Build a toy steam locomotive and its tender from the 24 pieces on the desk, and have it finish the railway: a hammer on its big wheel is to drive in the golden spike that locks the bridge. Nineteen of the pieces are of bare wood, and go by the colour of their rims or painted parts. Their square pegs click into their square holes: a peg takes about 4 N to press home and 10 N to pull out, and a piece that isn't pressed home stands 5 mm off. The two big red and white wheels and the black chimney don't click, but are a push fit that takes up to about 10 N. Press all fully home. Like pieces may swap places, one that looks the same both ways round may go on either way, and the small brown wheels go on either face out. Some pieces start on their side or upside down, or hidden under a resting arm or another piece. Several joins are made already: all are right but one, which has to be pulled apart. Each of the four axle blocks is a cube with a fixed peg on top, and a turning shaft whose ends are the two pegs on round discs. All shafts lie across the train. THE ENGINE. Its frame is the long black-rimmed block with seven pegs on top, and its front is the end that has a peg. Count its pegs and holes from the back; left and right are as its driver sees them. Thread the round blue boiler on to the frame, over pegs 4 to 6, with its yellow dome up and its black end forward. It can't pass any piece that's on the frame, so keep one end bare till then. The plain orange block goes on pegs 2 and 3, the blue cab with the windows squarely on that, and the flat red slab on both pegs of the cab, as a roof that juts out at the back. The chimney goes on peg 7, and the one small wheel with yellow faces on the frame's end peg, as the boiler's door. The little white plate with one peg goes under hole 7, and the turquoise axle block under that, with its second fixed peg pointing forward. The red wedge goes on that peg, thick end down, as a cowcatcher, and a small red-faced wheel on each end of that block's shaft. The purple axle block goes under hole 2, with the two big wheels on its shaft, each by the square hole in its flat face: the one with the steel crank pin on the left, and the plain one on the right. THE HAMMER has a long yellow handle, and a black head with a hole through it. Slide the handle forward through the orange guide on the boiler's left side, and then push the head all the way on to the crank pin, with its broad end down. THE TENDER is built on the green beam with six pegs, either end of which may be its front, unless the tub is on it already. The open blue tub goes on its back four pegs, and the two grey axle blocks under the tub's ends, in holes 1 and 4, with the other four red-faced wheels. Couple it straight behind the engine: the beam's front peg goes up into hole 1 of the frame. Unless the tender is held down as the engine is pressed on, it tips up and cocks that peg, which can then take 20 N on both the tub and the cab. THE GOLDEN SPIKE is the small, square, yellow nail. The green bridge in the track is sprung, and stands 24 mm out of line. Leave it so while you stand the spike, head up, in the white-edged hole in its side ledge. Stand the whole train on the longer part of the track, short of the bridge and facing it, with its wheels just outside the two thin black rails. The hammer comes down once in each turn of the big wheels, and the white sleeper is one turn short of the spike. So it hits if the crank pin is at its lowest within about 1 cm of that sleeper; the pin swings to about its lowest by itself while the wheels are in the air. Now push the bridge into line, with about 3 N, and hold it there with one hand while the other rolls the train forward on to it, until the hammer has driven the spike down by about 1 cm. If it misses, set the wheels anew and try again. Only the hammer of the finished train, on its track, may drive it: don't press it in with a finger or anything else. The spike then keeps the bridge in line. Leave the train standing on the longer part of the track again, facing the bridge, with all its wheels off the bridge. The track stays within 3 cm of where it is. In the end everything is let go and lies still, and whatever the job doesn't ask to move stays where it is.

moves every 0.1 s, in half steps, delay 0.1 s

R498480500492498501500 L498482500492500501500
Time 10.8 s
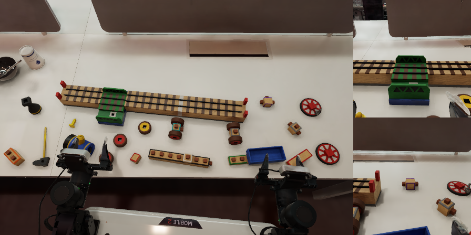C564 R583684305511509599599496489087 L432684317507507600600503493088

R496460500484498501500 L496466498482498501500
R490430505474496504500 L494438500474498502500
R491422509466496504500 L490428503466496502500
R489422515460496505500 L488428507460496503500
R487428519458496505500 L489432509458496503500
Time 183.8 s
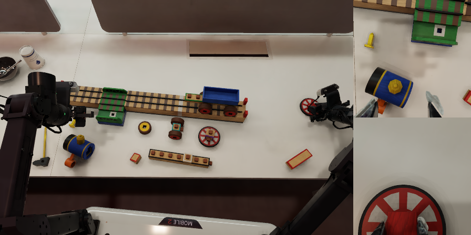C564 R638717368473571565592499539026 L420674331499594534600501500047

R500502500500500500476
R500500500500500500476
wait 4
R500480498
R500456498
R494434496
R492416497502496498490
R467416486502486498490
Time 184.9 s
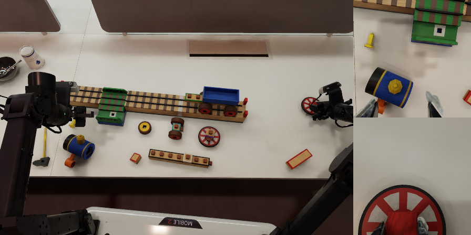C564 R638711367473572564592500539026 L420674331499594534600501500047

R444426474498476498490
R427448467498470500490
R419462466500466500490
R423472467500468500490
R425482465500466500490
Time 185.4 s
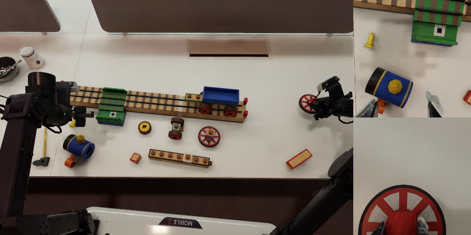C564 R626699362464574557584500554026 L420674331499594534600501500047

R425488461502464502490
R433492463502468502490
R433500463502468504490
R429506463504468504490
R433508463504468504490
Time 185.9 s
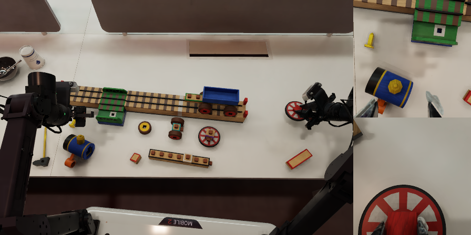C564 R612700354452574546569500572026 L420674331499594534600501500047

R439520466504472504490
R444528470506474506490
R454530475506478506490
R469528486506484506490
R480524495506490506490
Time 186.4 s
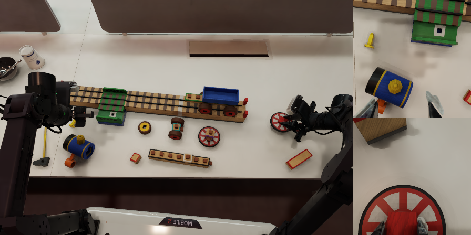C564 R600708346442573536554501584026 L420674331499594534600501500047

R486524497504494504490
R488520497502494504490
R492516497502496504490
R492514497
R492514499
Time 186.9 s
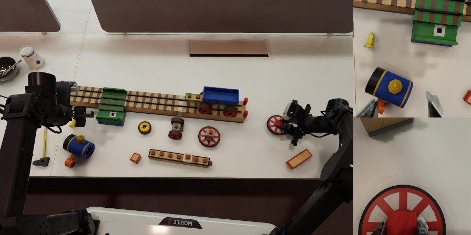C564 R599713346441573536551499586026 L420674331499594534600501500047

R492506499
R494506498
R492508497
R492512497
R492508497
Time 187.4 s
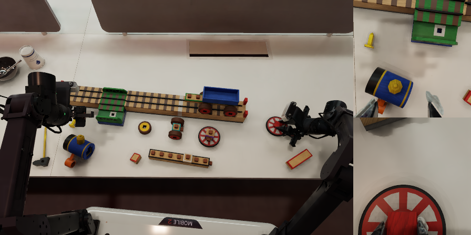C564 R599716346441572536551498586026 L420674331499594534600501500047

R494506496
R496506494
R496504494
R496504494
R496504494
R496504494
R496504494
